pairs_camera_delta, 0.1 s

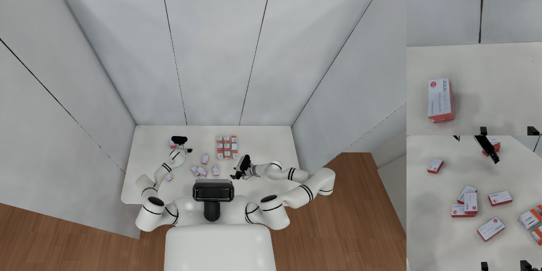R 189 224 1295, -47 20 86, 46 -77 43, 48. L -121 96 1471, 6 -5 100, 100 5 -6, 59. Camera 1396, -2 -50 -87

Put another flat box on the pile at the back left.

R: rotation rx=-0.1 ry=+0.0 rz=+0.0 grip=+1 | L: position x=+28 y=+20 z=-11 rotation rx=-0.5 ry=+1.1 rz=+1.6 grip=+1
